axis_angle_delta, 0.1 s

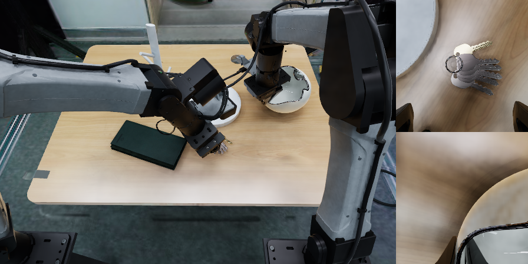R 403 -247 40, 7 -16 -98, 47 -86 17, 9. L 266 -78 56, 24 -33 -91, -81 -58 -1, 82. Camera -60 -77 556, 56 3 -83, 3 -100 -2

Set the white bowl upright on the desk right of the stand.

right position: 0.1 0.2 0.2; rotation: 0.61 -0.68 0.42 0.5; gripper: 0.0
left position: 0.1 -1.1 0.6; rotation: -0.68 -0.25 -0.68 2.1; gripper: 8.1
